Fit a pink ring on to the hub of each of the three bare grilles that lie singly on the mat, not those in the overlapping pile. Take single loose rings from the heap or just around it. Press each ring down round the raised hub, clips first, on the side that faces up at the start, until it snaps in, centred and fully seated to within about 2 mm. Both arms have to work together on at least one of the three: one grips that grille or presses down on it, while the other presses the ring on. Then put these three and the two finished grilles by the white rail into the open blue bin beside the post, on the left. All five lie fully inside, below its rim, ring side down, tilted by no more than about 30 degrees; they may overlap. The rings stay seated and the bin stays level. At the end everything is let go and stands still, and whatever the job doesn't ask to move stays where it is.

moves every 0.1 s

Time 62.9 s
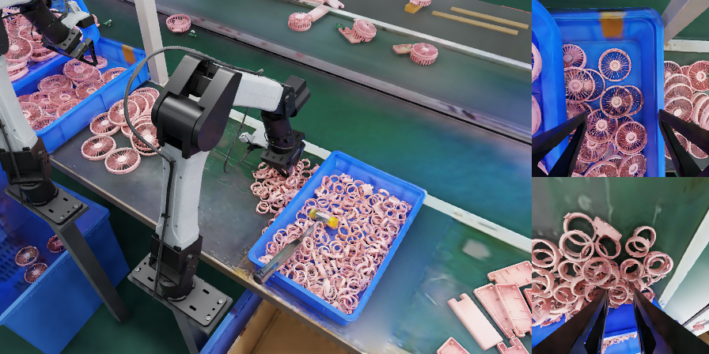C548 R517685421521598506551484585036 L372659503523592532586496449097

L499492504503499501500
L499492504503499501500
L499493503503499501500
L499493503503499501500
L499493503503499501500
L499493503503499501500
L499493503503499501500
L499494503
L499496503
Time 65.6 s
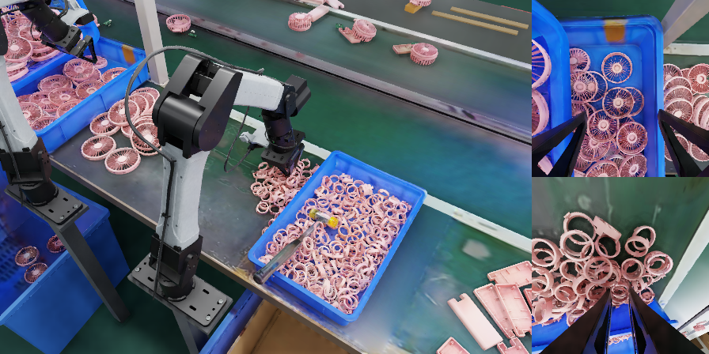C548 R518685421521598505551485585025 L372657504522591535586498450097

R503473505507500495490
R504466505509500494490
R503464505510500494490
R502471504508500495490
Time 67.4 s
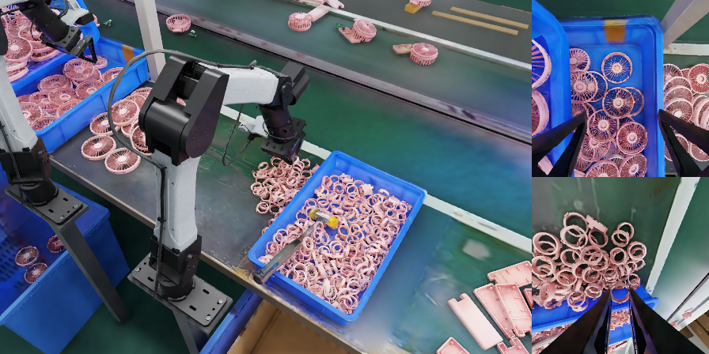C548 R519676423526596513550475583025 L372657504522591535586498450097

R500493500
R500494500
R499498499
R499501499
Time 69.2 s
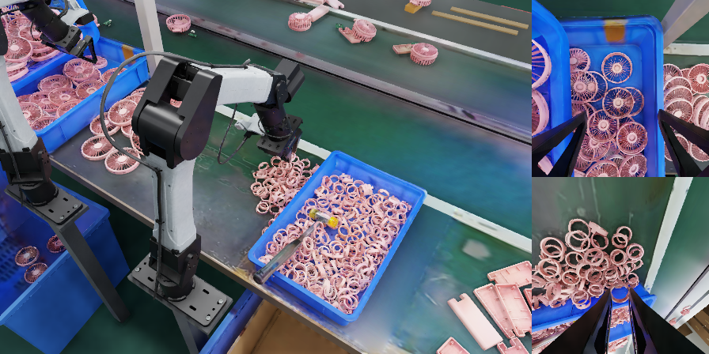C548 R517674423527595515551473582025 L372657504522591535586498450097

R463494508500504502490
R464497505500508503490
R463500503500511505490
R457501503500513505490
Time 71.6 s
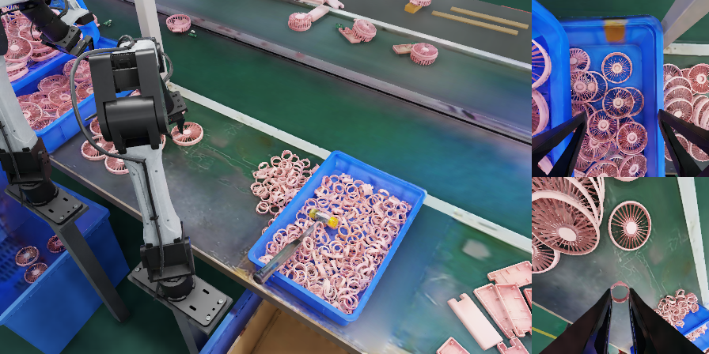C548 R446670438513598516590481540025 L372657504522591535586498450097

R460505509500512505490
R461505508499512505490
R461505508499513506490
R455504510500514506490
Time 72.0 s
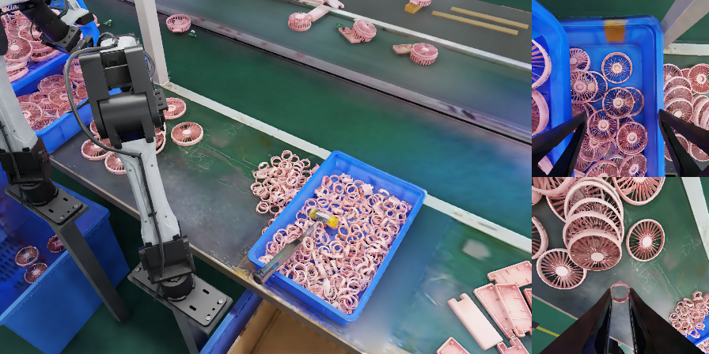C548 R434670442510598517594485531025 L372657504522591535586498450097

R462505507500512505490
R461506506499512505490
R460506507499513505490
R455506510500514505490
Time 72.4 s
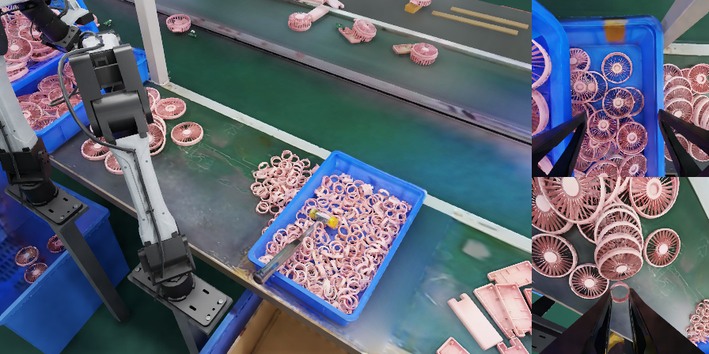C548 R422670444507598518597490520025 L372657504522591535586498450097

R461507506499511504490
R462507505499512504490
R462507506499513504490
R456507508499514505490
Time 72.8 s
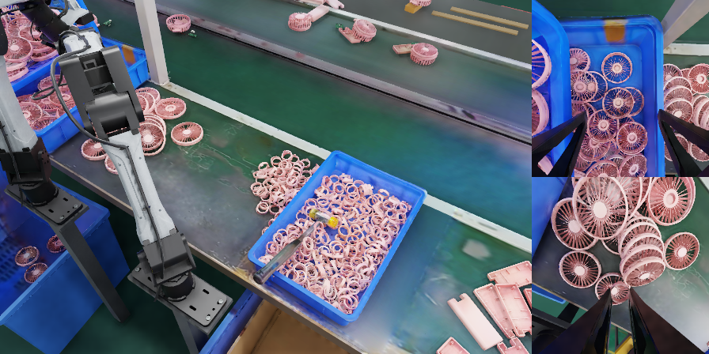C548 R410670447504598520599494510025 L372657504522591535586498450097

R463508505499511504490
R467515501498510503490
R474519500498509502490
R474522502498508501490
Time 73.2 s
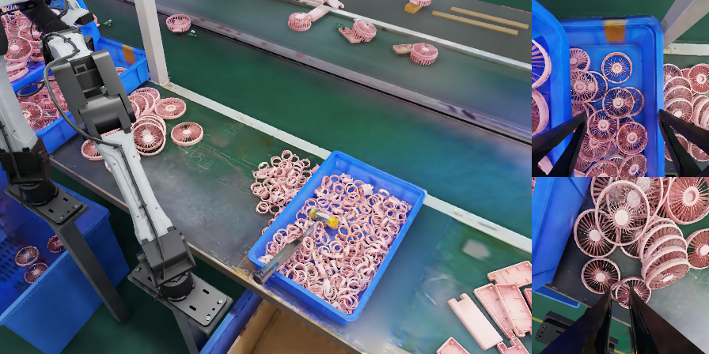C548 R400671449501598521600498501025 L372657504522591535586498450097

R475521502498507501490
R480520502499505501490
R486519500499503500490
R490518500
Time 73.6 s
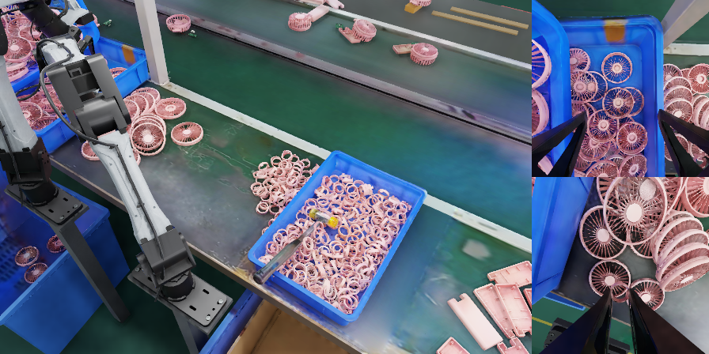C548 R394675450501598521600500496025 L372657504522591535586498450097

R490520500
R491522499
R491524498
R492525498
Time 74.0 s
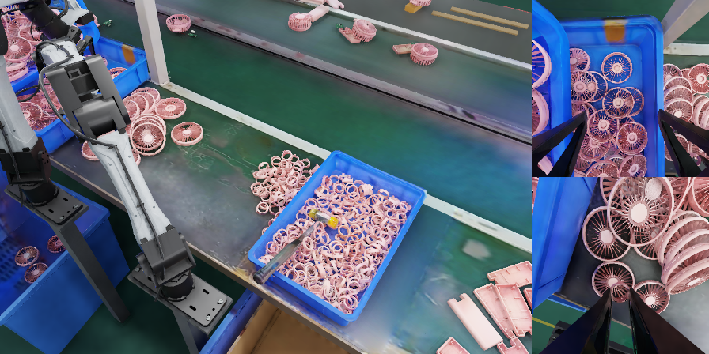C548 R393677450500598522600501495025 L372657504522591535586498450097

R493523498
R495521497
R496518497
R496516497
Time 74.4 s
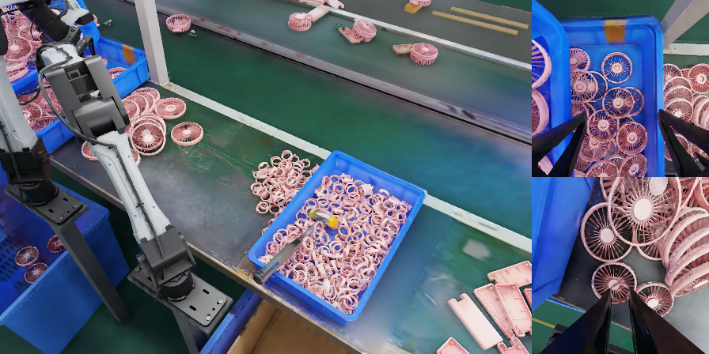C548 R392678450500598521600501495025 L372657504522591535586498450097

R496515498
R496515498
R496515497
R496515497
R496515497
R496515497
R496515497
R496515497
R496515497
R496515497
R497513498
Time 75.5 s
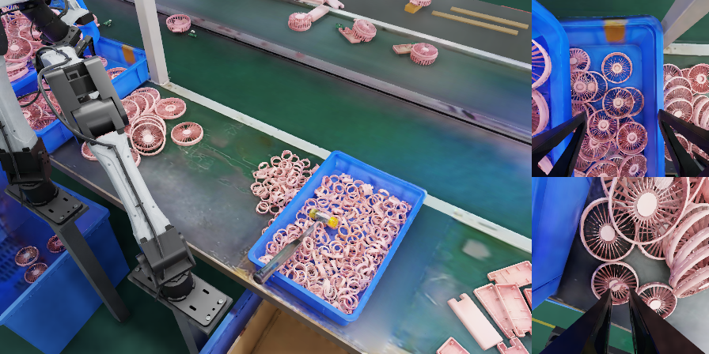C548 R391681449501598520600500496025 L372657504522591535586498450097

R498508499
R500502501
R500498502
R500498502
R500498502
R500498502
R500498502
R500498502
R500498502
R500498502
R500498502
R498500499502501500490
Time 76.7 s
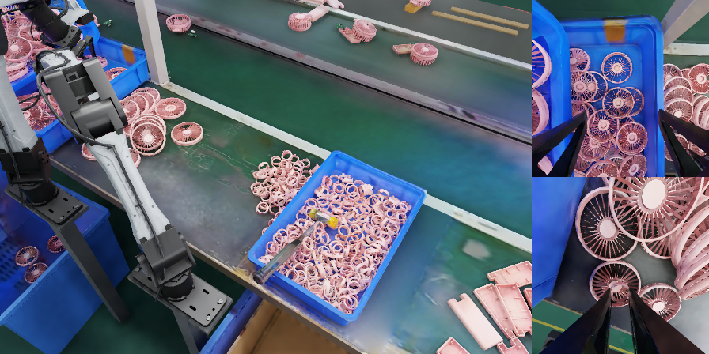C548 R391683449502598519600499496025 L372657504522591535586498450097

R496501497
R494502495503501500490
R495502494
R497502497
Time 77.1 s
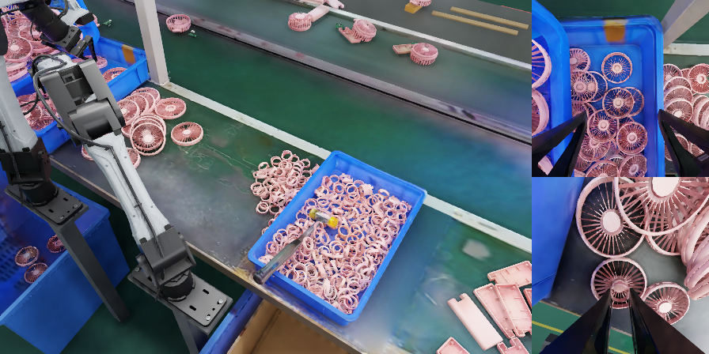C548 R389685447502598520600499495025 L372657504522591535586498450097

R499500500
R501500501
hold
R502497500
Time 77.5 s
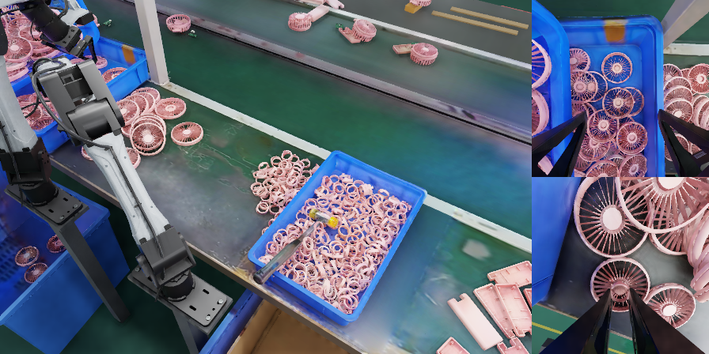C548 R389687447502598521600499495025 L372657504522591535586498450097

R501495501
R501494500
R502494500
R502494500
R502494500
R502494500
R502494500
R502494500
R502495500
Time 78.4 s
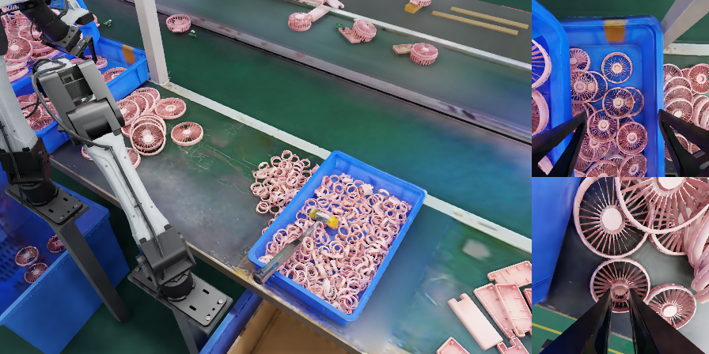C548 R389687447502598521600499495025 L372657504522591535586498450097

R501494500
R500493501
R500492501
R500492501
R500492501
R500492501
R500492501
R500492501
R499493501
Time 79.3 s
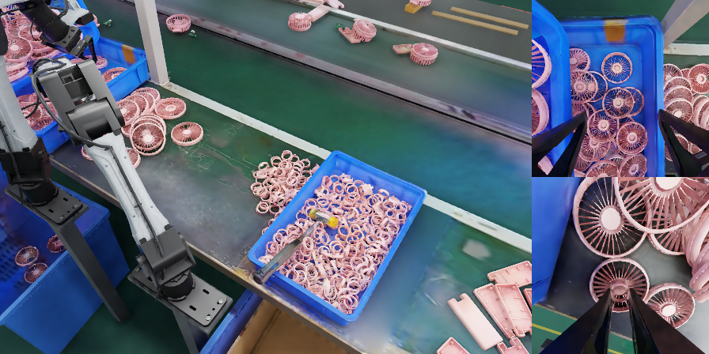C548 R389686447502598521600499495025 L372657504522591535586498450097

R500495500
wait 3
R500498501
R500501501
R500505501
R500506501
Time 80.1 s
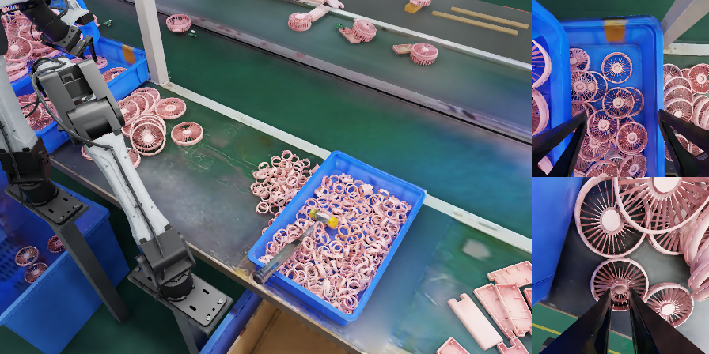C548 R389686447502598522600499495025 L372657504522591535586498450097

R500508500
R499509501
R500508501
R499509502
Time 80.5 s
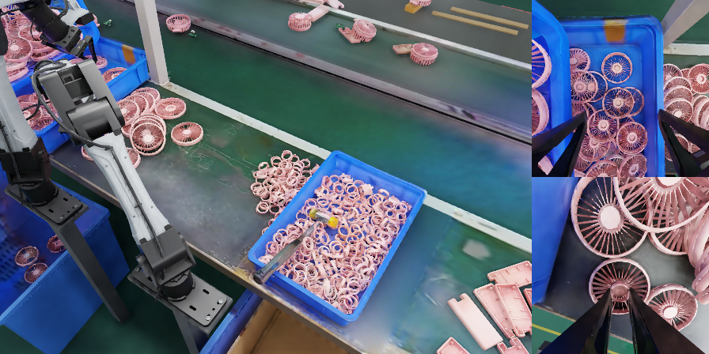C548 R389688447502598522600499495025 L372657504522591535586498450097

R500511501
R500511501
R499513501
R499514501
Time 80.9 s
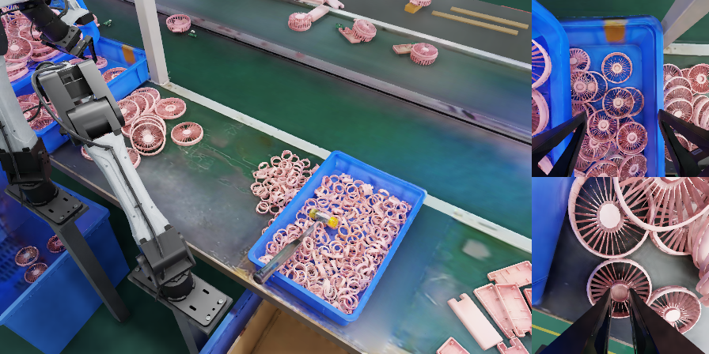C548 R389689447502597522600499495025 L372657504522591535586498450097

R499513501
R500515501
R500518500
R500519500
